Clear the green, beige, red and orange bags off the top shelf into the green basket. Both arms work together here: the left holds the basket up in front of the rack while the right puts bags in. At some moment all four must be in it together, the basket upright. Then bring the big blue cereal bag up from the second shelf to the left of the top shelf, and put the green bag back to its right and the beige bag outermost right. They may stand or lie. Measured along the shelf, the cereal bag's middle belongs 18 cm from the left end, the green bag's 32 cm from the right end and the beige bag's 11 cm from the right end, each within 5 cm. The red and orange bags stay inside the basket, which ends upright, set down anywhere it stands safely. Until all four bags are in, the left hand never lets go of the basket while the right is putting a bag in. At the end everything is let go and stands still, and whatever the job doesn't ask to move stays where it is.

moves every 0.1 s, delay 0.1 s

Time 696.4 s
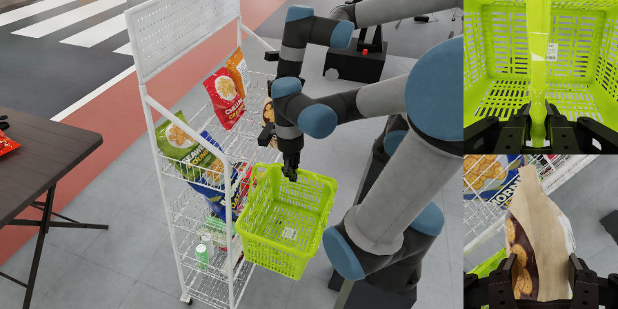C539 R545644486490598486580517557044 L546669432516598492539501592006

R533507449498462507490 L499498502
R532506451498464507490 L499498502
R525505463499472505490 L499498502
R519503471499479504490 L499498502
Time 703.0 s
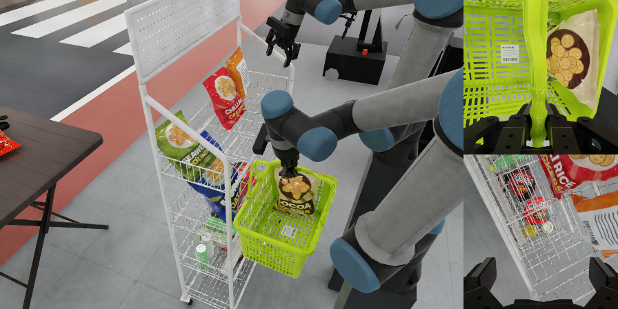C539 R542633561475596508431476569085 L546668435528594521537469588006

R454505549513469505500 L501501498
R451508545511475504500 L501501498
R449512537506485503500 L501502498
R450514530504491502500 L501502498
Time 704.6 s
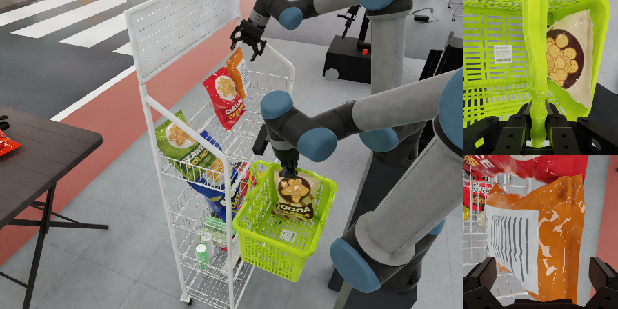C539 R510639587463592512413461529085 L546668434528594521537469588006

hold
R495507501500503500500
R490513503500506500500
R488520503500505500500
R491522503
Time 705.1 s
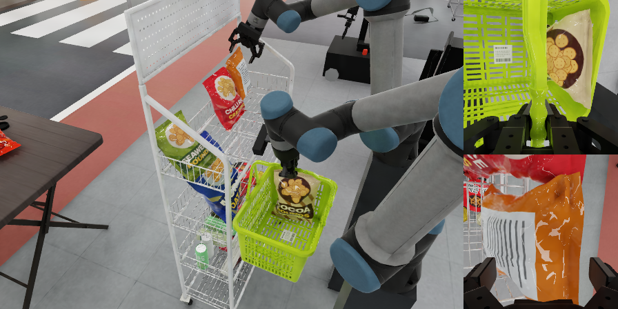C539 R508642587464592514414461533085 L546668434528594521537469588006

R495514502
R498506501
R509497497498500494500
R518494493496500489500
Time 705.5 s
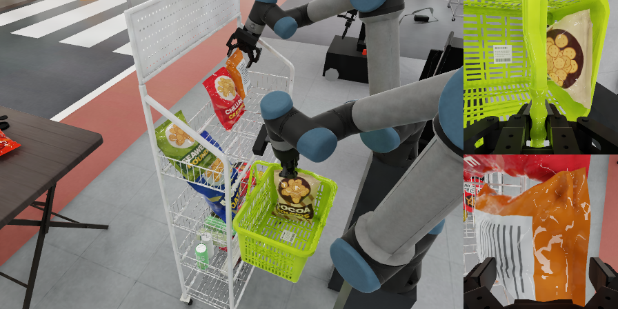C539 R506647588464592514414462534085 L546668434528594521537469588006

R524490491494500484500
R523489491494500484500
R522490492494500485487
R521493492495500487487
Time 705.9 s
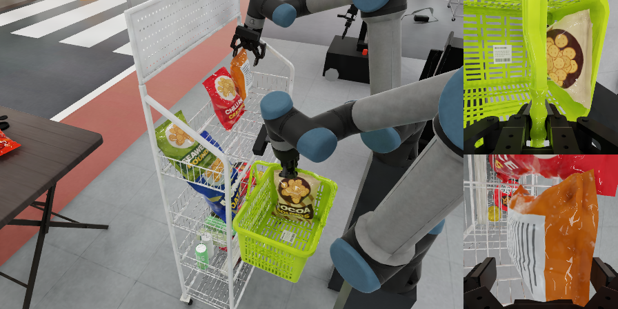C539 R515645584485599506408484536084 L546668434528594521537469588006

R516500494497500493479
R512506496500500497490
R500512500502500503491
R491513504502500505500
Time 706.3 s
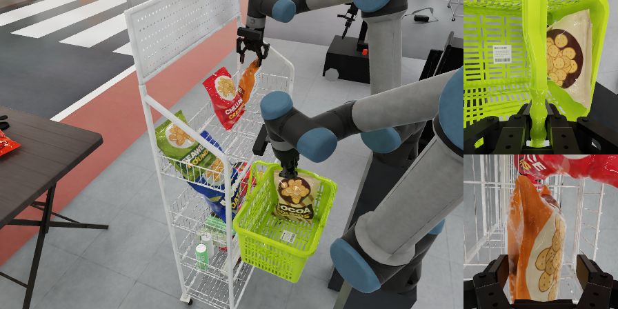C539 R520647582491600504408490537063 L546668434528594521537469588006

R490508504501500504500
R497503502
R501500500500500500460
R501499501500500500460
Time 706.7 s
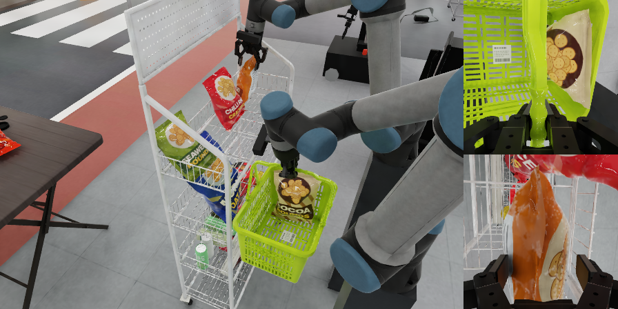C539 R517650583488599505408487537061 L546668434528594521537469588006

R501499501500500500460
R501499500500500500460
R501500500500500500460
R501500500500500500460
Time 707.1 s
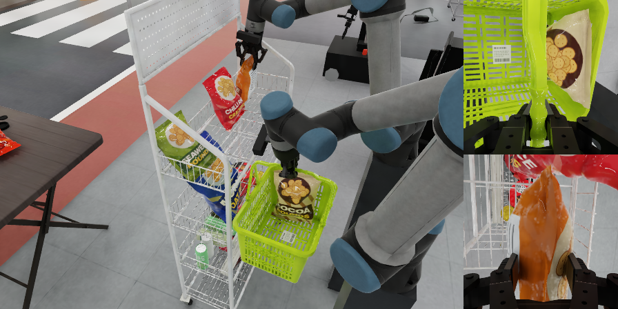C539 R517650583488599505408487537042 L546668434528594521537469588006

R501500500500500500460
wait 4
R507489498
R513479495
R528474488
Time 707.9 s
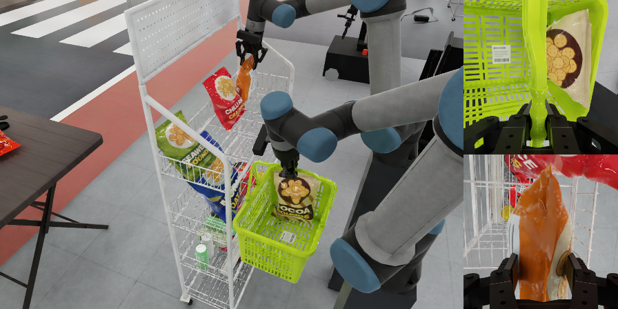C539 R519647582488599505408487536042 L546668434528594521537469588006

R540476483
R544481472498505500490
R540484465496510499490
R532491450492519497490
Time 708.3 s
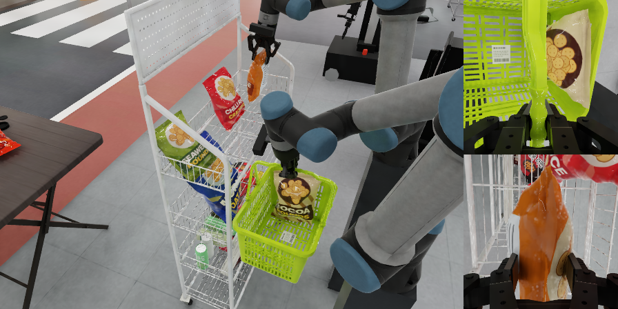C539 R531640575488599504409488539042 L546668434528594521537469588006

R528495440489525496490
R525499431488530495490
R524499429488531495490
R522500428488531495490
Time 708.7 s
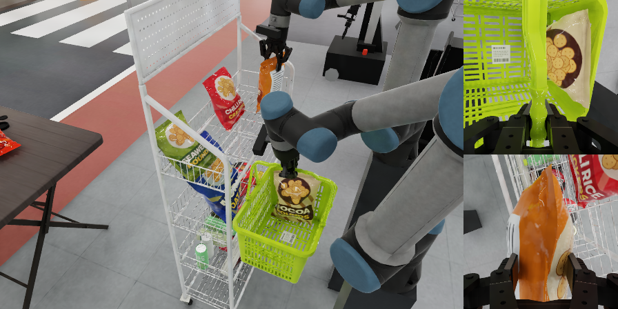C539 R542639550494600493429501570042 L546668434528594521537469588006

R521501428487530495490
R519504428488529495490
R518505427488528495490
R515506427489528496490
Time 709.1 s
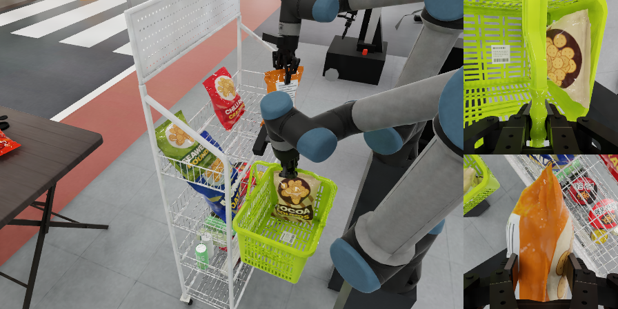C539 R549640524495598479460517590042 L546668434528594521537469588006

R515506427488527496490
R514508427489527496490
R514508426488527496490
R513508426489528496490
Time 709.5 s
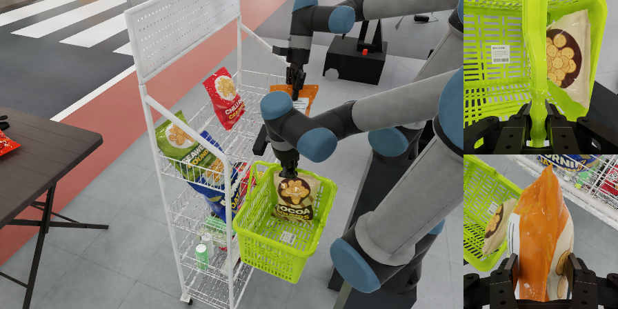C539 R553643501492595469490530595042 L546668434528594521537469588006

R513507427488527496490
R512507432489525496490
R512507437490523496490
R509505452493518497490
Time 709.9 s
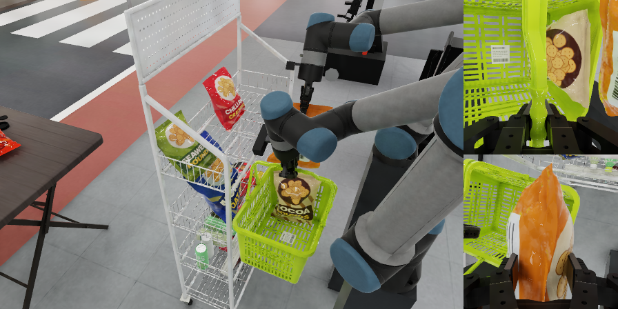C539 R557646476485590460523543588042 L546668434528594521537469588006

R507504463494514498490
R503501482497507499490
R502501492499503500490
hold
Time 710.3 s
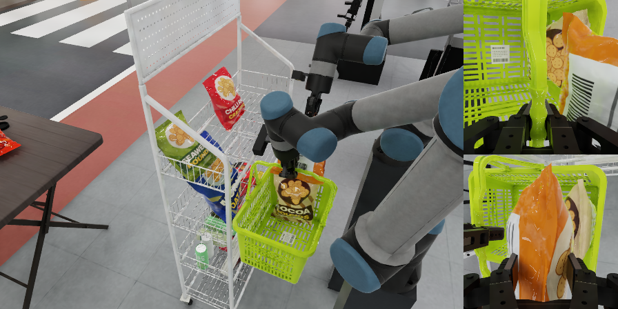C539 R560647464481588457537547580042 L546668434528594521537469588006

hold
hold
hold
R497514496498500502490
R494528492497500505490
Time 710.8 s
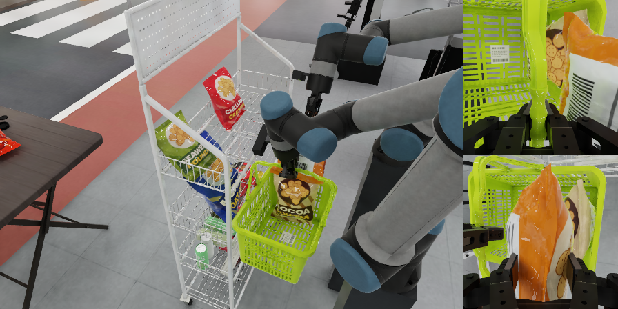C539 R559648464480588457537547580042 L546668434528594521537469588006

R491546487496500506490
R490552485496500506490
R491557482496500504490
R492556482497500503490
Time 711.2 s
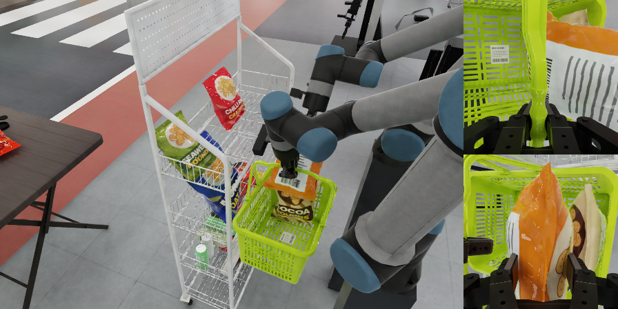C539 R556664460474585454533553578042 L546668434528594521537469588006

R492555480
R491555478
R491551476502500498490
R491547476505500496490
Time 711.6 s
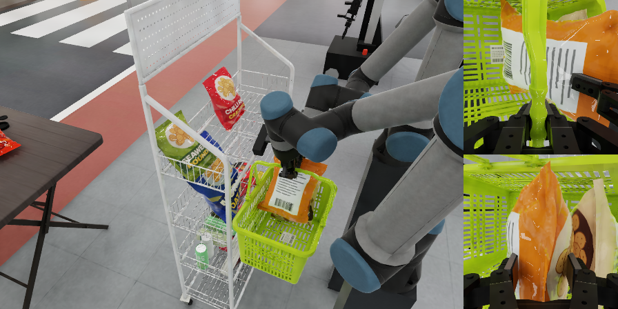C539 R553683452472583452532555577042 L546668434528594521537469588006

R492536479508500496490
R492527483508501496490
R495513491505501498490
R497505497
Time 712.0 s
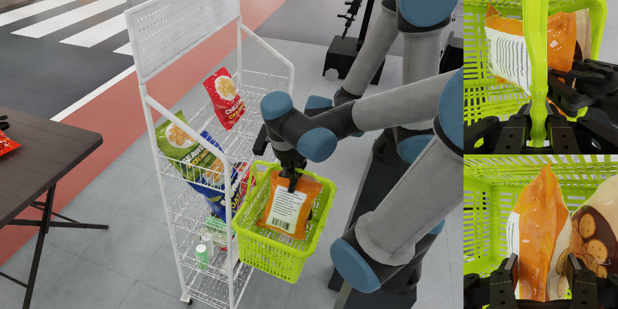C539 R550697445476589460535546582042 L546668434528594521537469588006

R499500500500500500515
R499499500500500500515
R499499501500500500515
R498499501500500500510
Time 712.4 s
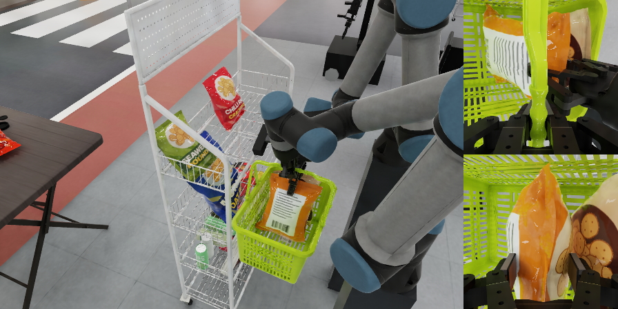C539 R550696444477589460535546582057 L546668434528594521537469588006

R502487508497500502500
R505473514493500503500
R507467518492500504500
R505472516493499503500
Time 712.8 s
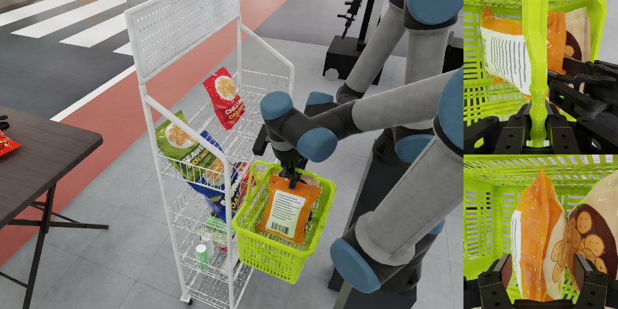C539 R552689448474585455534552579057 L546668434528594521537469588006

R506474517496499502500
R507472519496500502500
R510465523
R511461526500501500500
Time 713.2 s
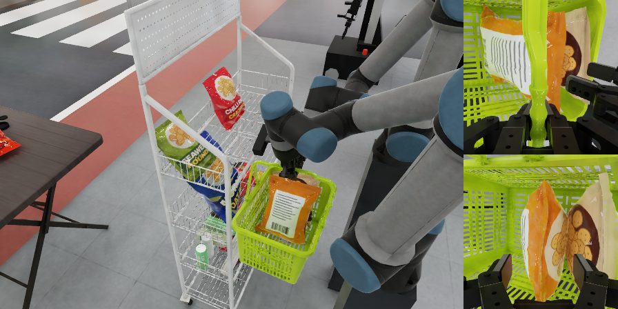C539 R554679455473582450532557576057 L546668434528594521537469588006

R507457535503504498528
R502457543504509497528
R492459554504517495527 L507500503496492501494
R486461560504522494514 L514500506492483501494
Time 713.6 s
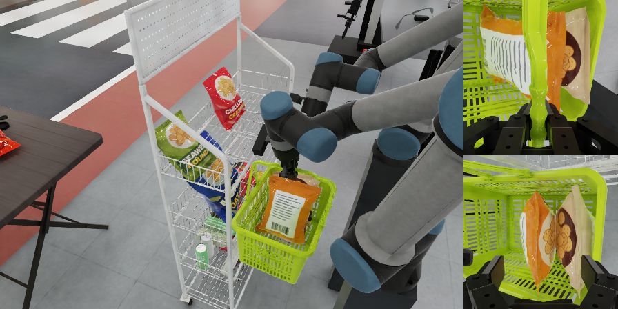C539 R556666466472585455539553575077 L546668434528594521536470588006

R481462565504525493500 L524500511486473501494
R482462565504525493500 L528500513484468501494
R482462565504525493500 L530500514483464501494
R483463564504525493500 L528500513485463501494
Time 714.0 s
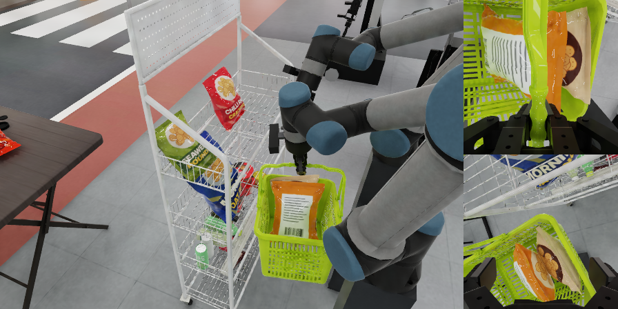C539 R550651492468590470567544560085 L556668438520597511499489599006

R480464564504527493500 L523500512489463500494
R476466564504529493500 L519500511492462500494
R467472562503532494500 L514499509496461500494
R460477560502534495500 L511499508498460500494
